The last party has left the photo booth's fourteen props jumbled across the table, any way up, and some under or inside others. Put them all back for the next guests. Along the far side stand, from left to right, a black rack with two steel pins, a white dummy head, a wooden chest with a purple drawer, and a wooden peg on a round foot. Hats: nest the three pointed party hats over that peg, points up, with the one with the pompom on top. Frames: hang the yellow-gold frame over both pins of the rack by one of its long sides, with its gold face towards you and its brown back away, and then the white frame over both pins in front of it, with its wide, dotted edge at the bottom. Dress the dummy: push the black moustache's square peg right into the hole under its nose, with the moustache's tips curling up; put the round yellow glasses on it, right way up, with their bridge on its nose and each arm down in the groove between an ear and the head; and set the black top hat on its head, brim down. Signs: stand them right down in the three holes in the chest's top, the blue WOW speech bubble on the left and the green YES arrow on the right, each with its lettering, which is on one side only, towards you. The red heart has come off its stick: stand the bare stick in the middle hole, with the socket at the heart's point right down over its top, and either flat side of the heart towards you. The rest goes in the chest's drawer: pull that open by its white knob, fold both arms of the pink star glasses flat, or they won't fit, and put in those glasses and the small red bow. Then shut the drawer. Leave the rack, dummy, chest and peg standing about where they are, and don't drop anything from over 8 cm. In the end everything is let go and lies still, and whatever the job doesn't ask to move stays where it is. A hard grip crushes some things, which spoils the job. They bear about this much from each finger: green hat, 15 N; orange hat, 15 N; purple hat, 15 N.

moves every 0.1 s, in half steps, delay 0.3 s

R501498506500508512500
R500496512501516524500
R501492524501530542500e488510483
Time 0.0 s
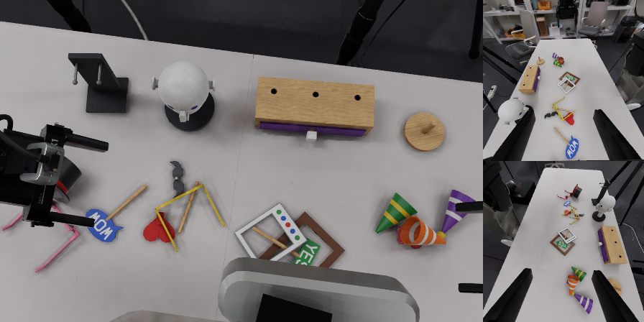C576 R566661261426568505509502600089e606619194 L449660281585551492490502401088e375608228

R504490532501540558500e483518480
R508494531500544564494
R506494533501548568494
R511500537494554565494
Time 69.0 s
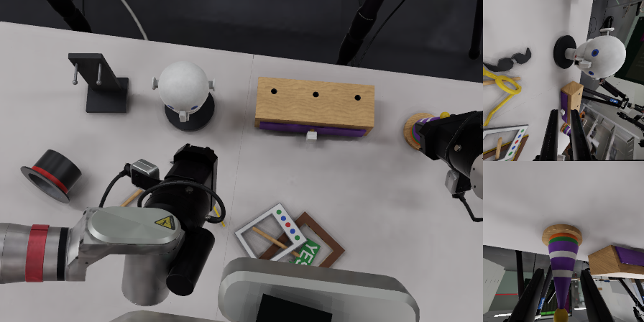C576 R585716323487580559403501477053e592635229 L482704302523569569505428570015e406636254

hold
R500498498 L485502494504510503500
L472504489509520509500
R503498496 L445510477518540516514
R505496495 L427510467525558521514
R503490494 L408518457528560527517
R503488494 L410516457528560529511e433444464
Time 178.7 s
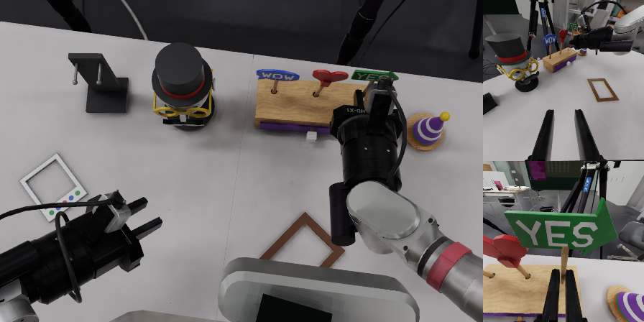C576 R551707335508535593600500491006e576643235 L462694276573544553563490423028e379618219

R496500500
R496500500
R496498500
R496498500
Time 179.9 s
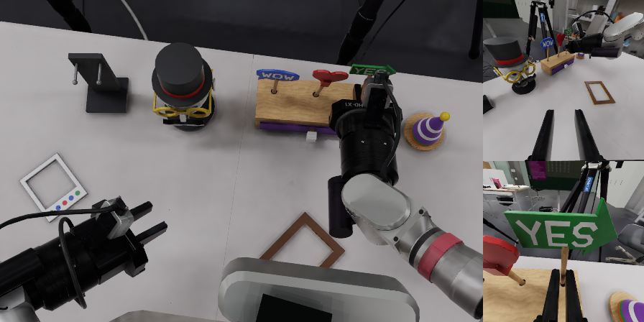C576 R551708336508534594600500491007e573643238 L462694275573543553562489423028e380618218

R500508500
R498510500
R500512500
R500516500
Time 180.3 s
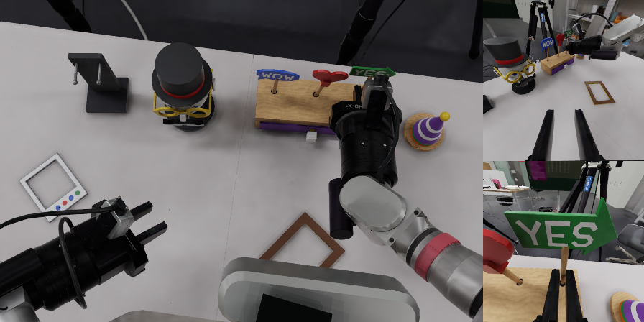C576 R551710336508534594600500491007e571644238 L462694275573543553562489423028e380618218

R500518500
R498516500
R500514502
R500508500
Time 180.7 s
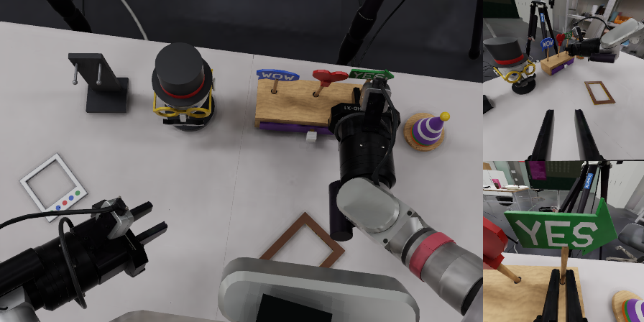C576 R551713336508534594600500491007e568644239 L462694275573543553562489423028e380618218

hold
hold
hold
R500500500500500500520
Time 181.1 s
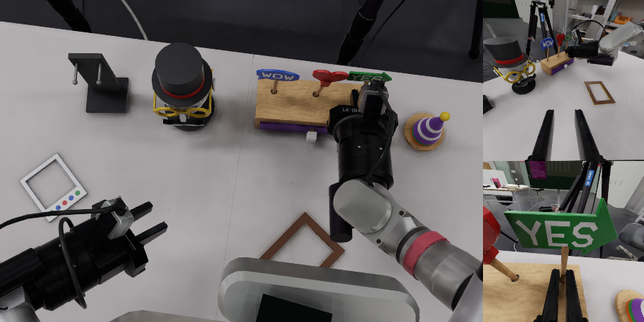C576 R551714336508534594600500491007e567645240 L462694275573543553562489423028e380618218

R500500500500500500520
R500500500500500500512
hold
hold
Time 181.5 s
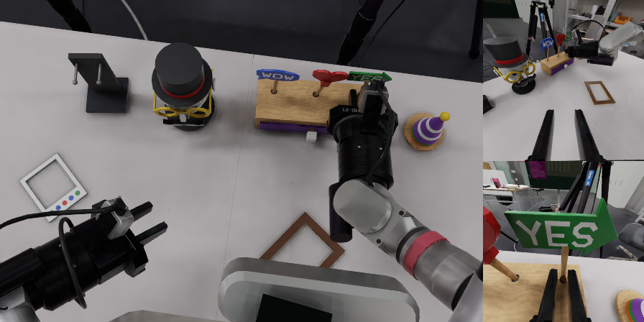C576 R551714336508534594600500492024e567645240 L462694275573543553562489423028e380618218

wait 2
R499498492
R498494484
R504490467
R504486455
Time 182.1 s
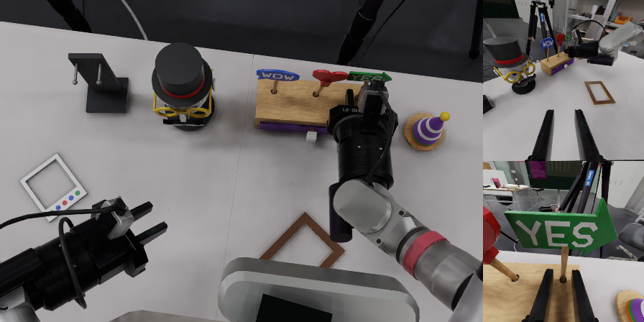C576 R550714336507534594600500492025e568645238 L462694275573543553562489423028e380618218

R494494436487498496500
R485498425477496491500
R477506412466492488500
R472514403456488483500
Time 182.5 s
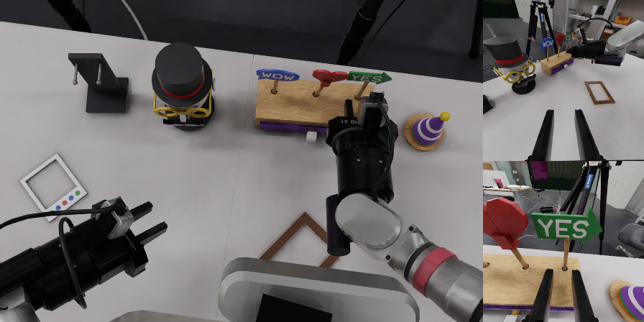C576 R549712326507538592600496494025e575644233 L462694275573543553562489423028e380618218

R474516392452476488506e555476469
R482514387453468494506e565462476
R502512385460460501506
R506508384467452506500
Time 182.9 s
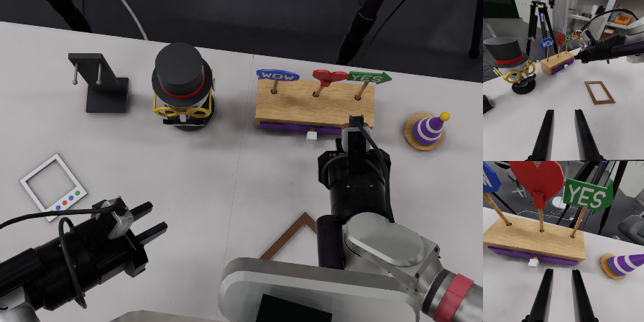C576 R542715303501566575598486512029e588638225 L462694275573543553562489423028e380618218

R513506381476448505500
R509502382485446506500
R506514390491450505500
R500522403495452505500
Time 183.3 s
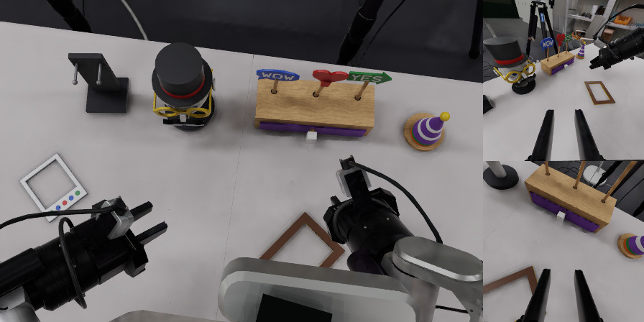C576 R543716278474580554587495549033e602627221 L462694275573543553562489423028e380618218

R494530452496474502500
R492534499
R489518511
R499506504
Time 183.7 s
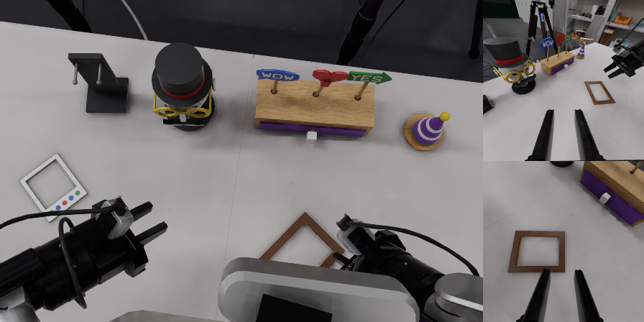C576 R542720263459581542572500570033e607621218 L462694275573543553562489423028e380618218

hold
hold
hold
R497510504
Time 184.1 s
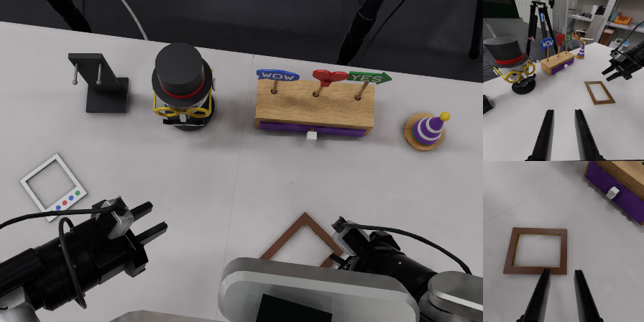C576 R541722265459581543572500570033e605624219 L462694275573543553562489423028e380618218

R493518509
R488532516
R483544522498498500500
R482538520
R488526516
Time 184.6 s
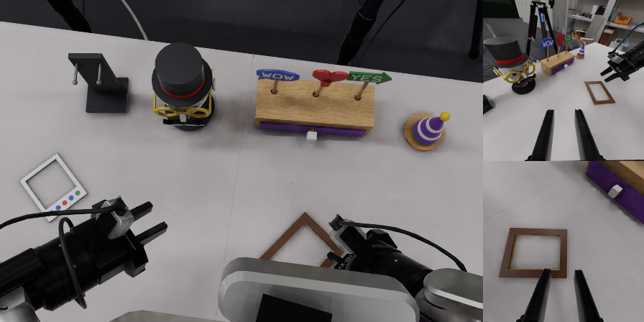C576 R540726266459581542572500570033e603627220 L462694275573543553562489423028e380618218

R493516507
R497508504
R500504502
R502504500
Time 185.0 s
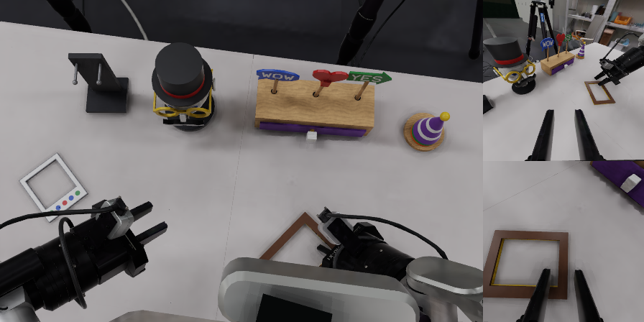C576 R537732269458581541571501570033e598631223 L462694275573543553562489423028e380618218

R502504500500502500467
R502504500500502500467
R501504494498500500481
R501504494498500500487
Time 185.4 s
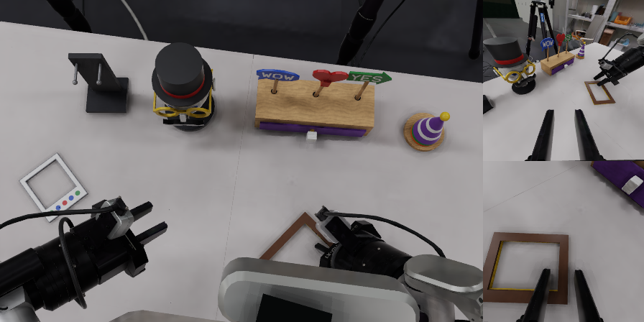C576 R536732271458581542571500570019e598632223 L462694275573543553562489423028e380618218

R501504494498500500487
R503504494498500500487
R503504494
R503504494
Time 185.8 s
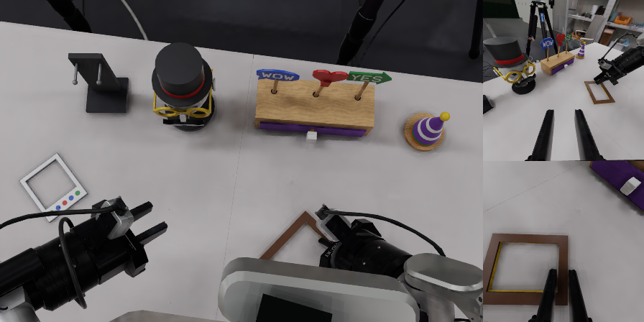C576 R536732271458580542571500570014e597632223 L462694275573543553562489423028e380618218

R503504494
R503504494
R503504494
R503504494
R503504494
R503504494
R503494494 L496500499508498501500
R503484494 L492498499514498500500
R498458500498504500490 L480496499523496503500
R492438501498506500490 L475492497535494504500
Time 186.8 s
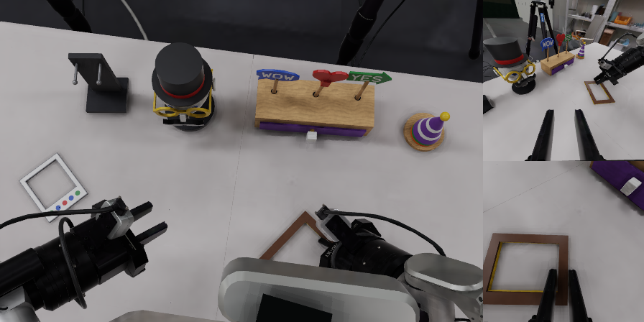C576 R536732270458581541571501570014e598631224 L463694275573541554563491423028e380619217

R455440498483526506490 L469488494543490503500
R420448492467546512490 L463486495547490502500
R392456493460552519490 L463486493547490502506
R388466494458558519490 L463486493547490502506
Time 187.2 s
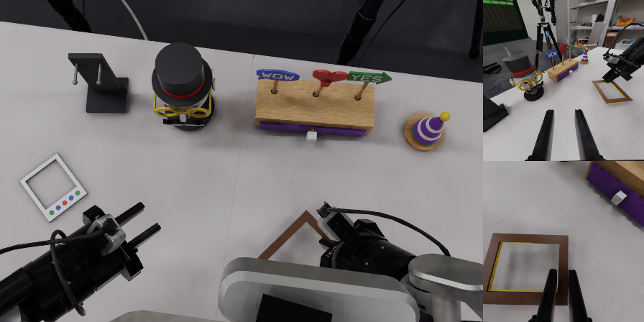C576 R533722269462583540578506562014e600628227 L458691275570526566566511426028e383622211

R388462506456556520490 L467488490547494502500
R388458508452554522490 L470490488547498502500
R393452517451548526490 L476490489545500502500
R393450515450544533490 L479492491545500504500
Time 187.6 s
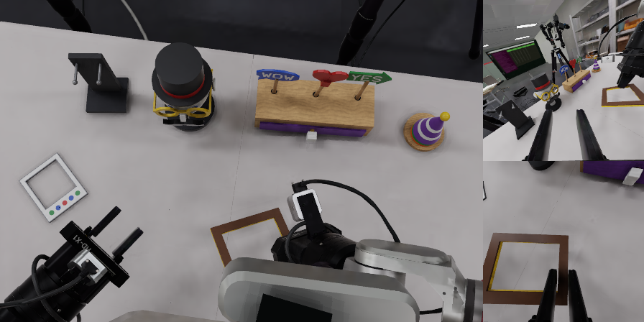C576 R510714267464589527593532518014e591633235 L451687272566501575570536438033e389628205

R401450514452536536490 L493490507537500503500
R404450504455528540490 L509490521527500503500
R434462504470520530490 L515490522514500500500e521518503
R456474504480514521490 L515494520e511508495
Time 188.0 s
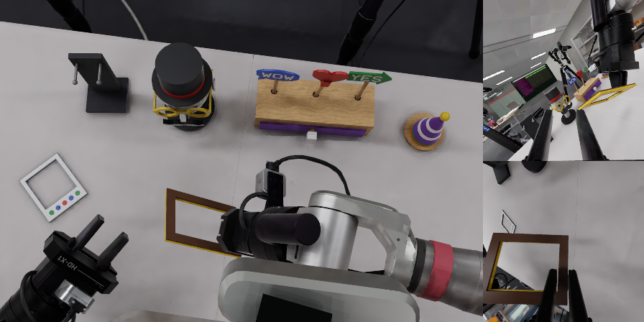C576 R487704269449586506582551473015e579638241 L448685271566479572569555452033e396635207

R480490502489508509490 L505496511
R494498501 L500498504
hold
hold
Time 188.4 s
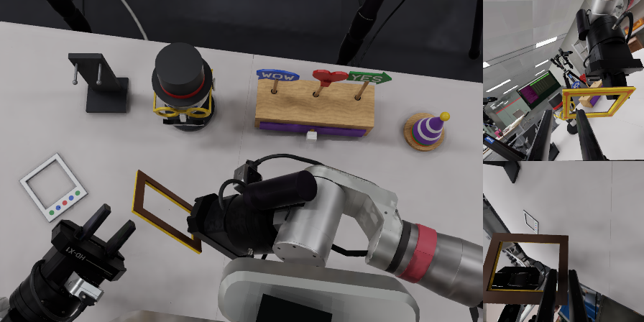C576 R477699269436577499569557456015e575640242 L451683275566474570569557456033e399638208

hold
L509500511
L521498520500498498500
L530490529
L533488534
L521488526
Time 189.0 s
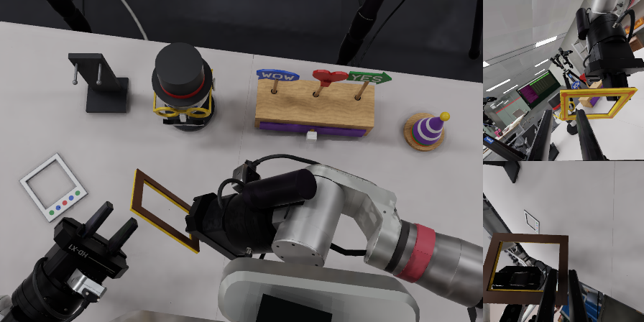C576 R477699270436577499569557456015e574640242 L454683277566474571569557456033e400639209

L512492515
L503498508500498500466
L500498504500498500466
L498498502500500500481
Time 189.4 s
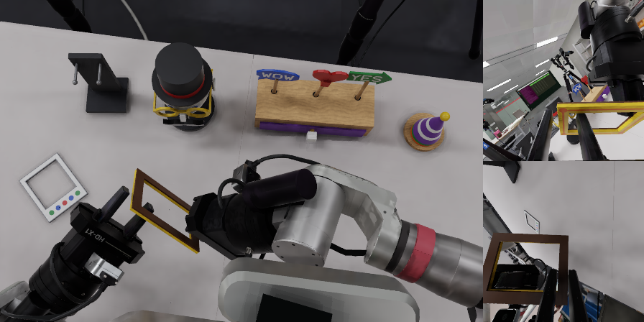C576 R477699270436577499569557456015e574640242 L458681281566474571570557456033e401639209

L500498502500500500487
L500500500500500500487
L500500500500500500487
hold
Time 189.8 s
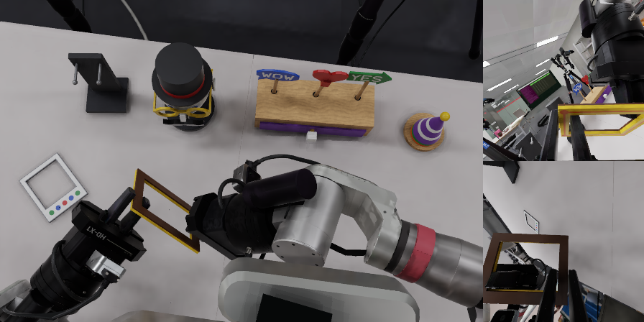C576 R477699270436577499569557455015e574640242 L458681282565474571570557456015e401640209

hold
hold
hold
R500500500500498500520
R500500500500498500520
R502500502500500500514
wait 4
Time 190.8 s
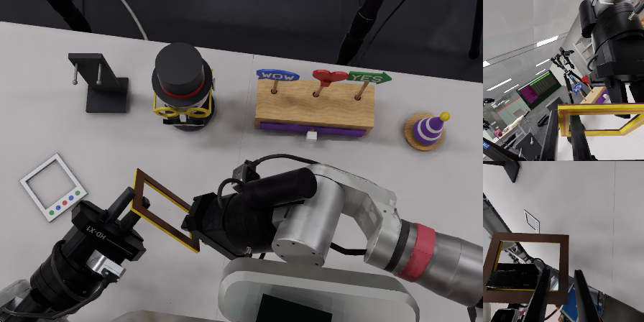C576 R477698269436577498569557456033e574640242 L458681282565474571570557456015e401640210

R502498500 L494506501
R502496500 L488514500
R506492501 L472530505498498498490
R508490501 L461540511496494499490
R510486501 L443532547481476496490
R512482500 L430520581469460492490
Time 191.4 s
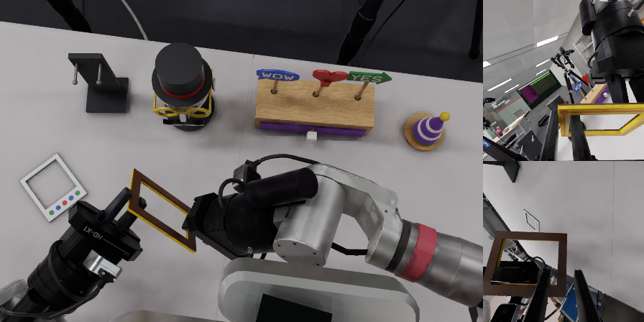C576 R478698269436577498569557456033e575640242 L454684282565474572571556457015e401640210

R516480502 L425512590466456488490
R518476502 L424512588464456486490
R520474501 L424518584464456482490e515502474
R518474502 L423526580463456478490e528512480
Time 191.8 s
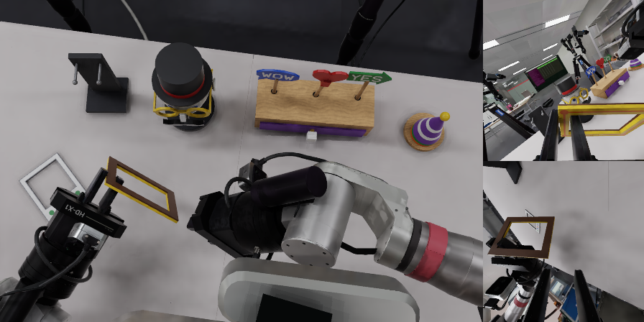C576 R480695269436577498569557456033e578638242 L441690296544487589583544466015e403641210

R516478502 L417532577462458472490
R514482502 L417532577465462466490
R512486502 L432524583473470465490
R510486503 L444518586480476468490
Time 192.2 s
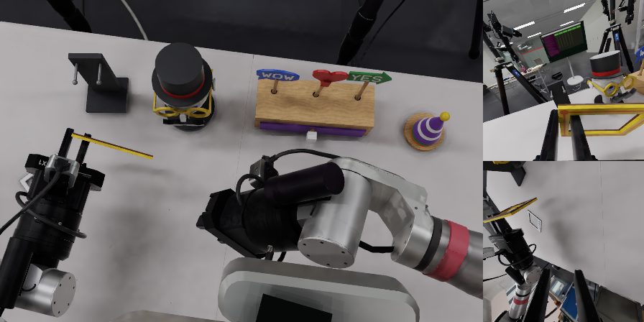C576 R484690269436577498569557456033e582636242 L424697313513512598596522485015e406642209

R506490501 L470512568490488483490
R504494501 L492502549
R502496500 L499502524
L501500508
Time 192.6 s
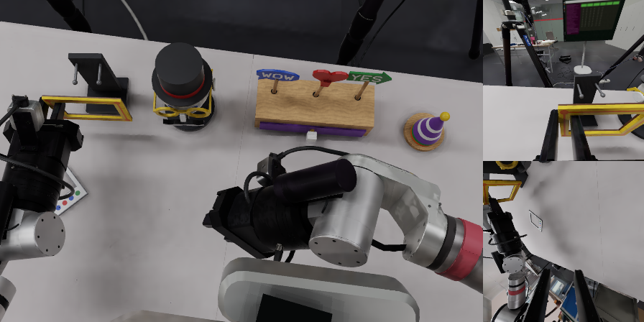C576 R486688270436577498569557456033e584635242 L413701330500525597600501500015e409645215

Le510504497
hold
hold
hold
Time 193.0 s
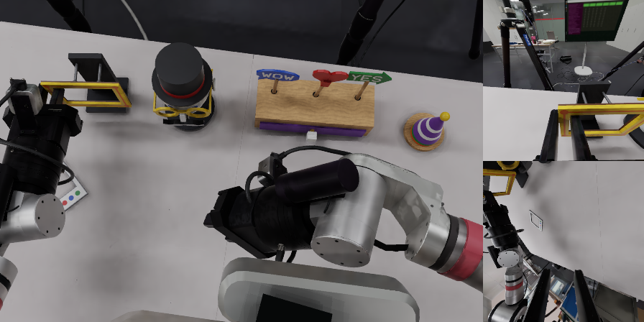C576 R487687270436577498569557456033e584634242 L413701333501525597600500499015e409646220

hold
hold
L499502506
L498502514
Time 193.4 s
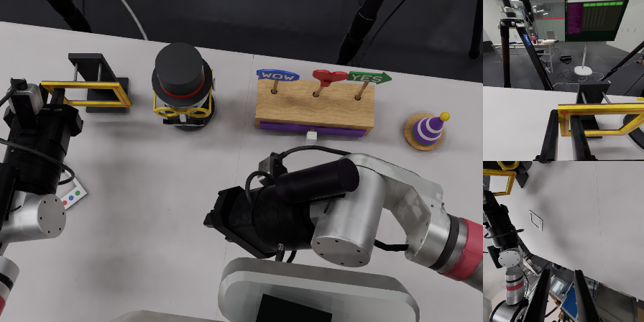C576 R487687270436577498569557456033e584634242 L413701333501525597600500499015e410646220

L501498536
L503498552500498502490
L504504548
L503512538
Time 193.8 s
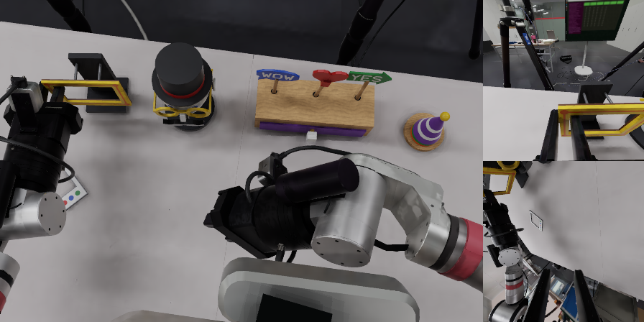C576 R487687270436577498569557456033e584634242 L412702336500526597600501500015e411647223

L502514520
L503508508
L500504500
hold
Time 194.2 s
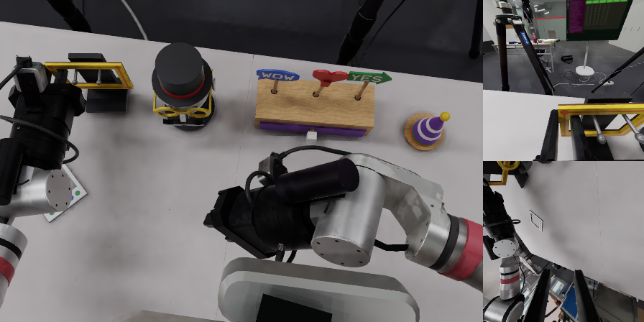C576 R487687270436577498569557456033e584634242 L413703344499525597600501501015e412647231

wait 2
L502500502500500500514
L502500502500500500513
L502500500500500500510
hold
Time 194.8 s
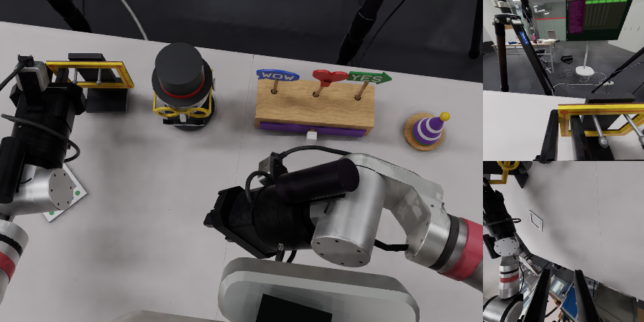C576 R487687270436577498569557456033e584634242 L412704344499525597600501501016e412647232

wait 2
L501498492
L500494482
L499492462
L497488448
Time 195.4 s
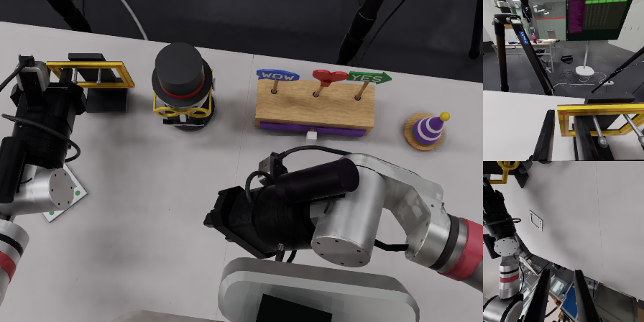C576 R487687270436577498569557456033e584634242 L413704343499525597600501500026e412647229

L496488436498502500500
L495486432
L483512444473518511500
L469538460448536523500
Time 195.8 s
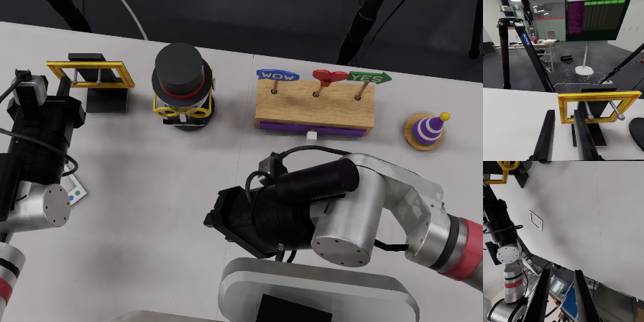C576 R487687270436577498569557456033e584634242 L413701334500526597600501500026e409646221

L462534469447540527500
L476538467447540525500
L483534458445542525500
L484526454445542527500
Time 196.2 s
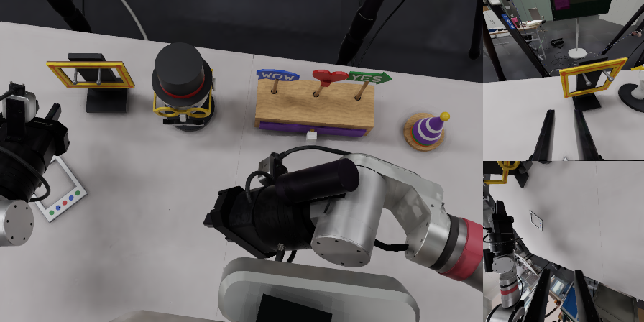C576 R487687270436577498569557456033e584634242 L408707324514554583597511477026e397637218

L473518443443544529505e443390606
L462512436441546528505e465402603
L444516441445542529500
L453524447452534522500
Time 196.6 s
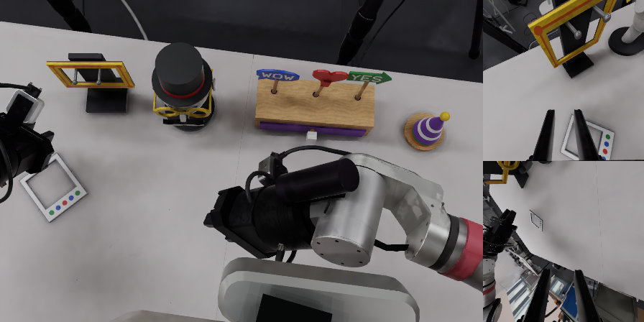C576 R487687270436577498569557456033e584634242 L404713312522586547582511443028e383621233

L477532475475518511500
L500538500494502503500
L504524501
L500506502
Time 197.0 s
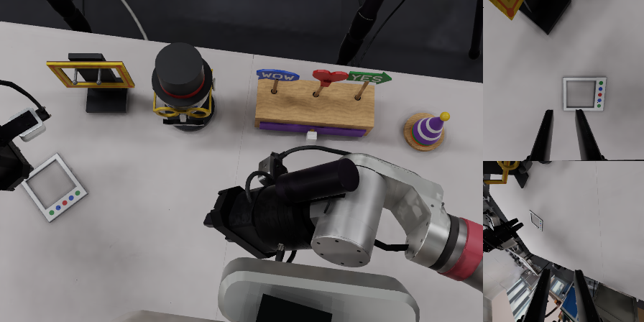C576 R487687270436577498569557456033e584634242 L395718302514598513564501423030e381613246

hold
hold
hold
L500510502
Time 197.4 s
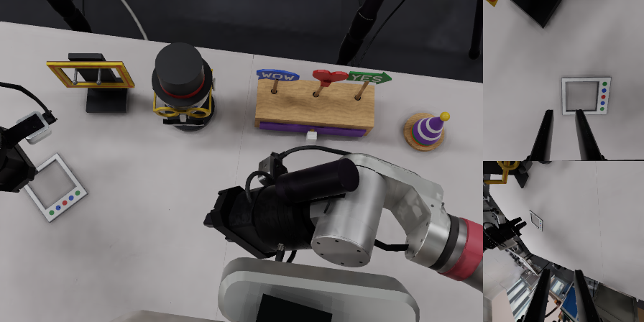C576 R487687270436577498569557456033e584634242 L395722302513598512564501423030e384618248

L502522502
L506540503
L509552505
L509546505
L506534503
L504520503
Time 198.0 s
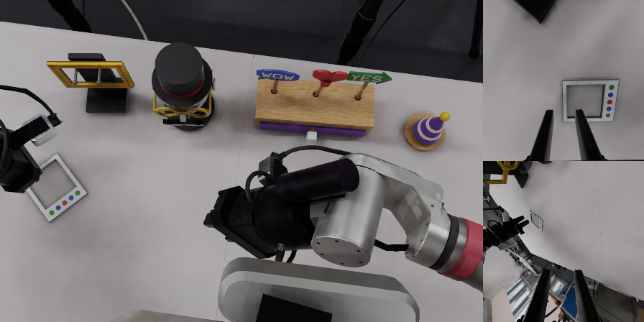C576 R487687270436577498569557456033e584634242 L396729303513598512563501423030e387622249

L504510501
L502504502
hold
L500500500500500500469
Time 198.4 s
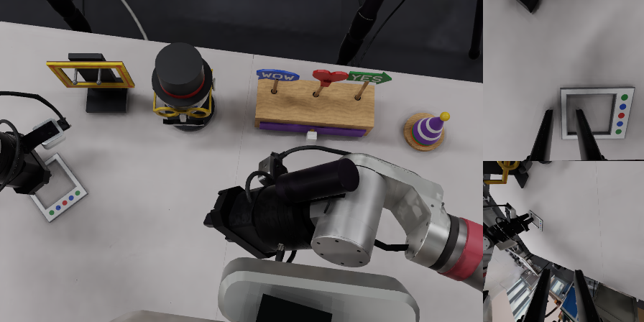C576 R487687270436577498569557456033e584634242 L397734304513598512564501423030e392626251

L500500500500500500469
L500502498500500500484
L500500500500500500492
L500500500500500500492
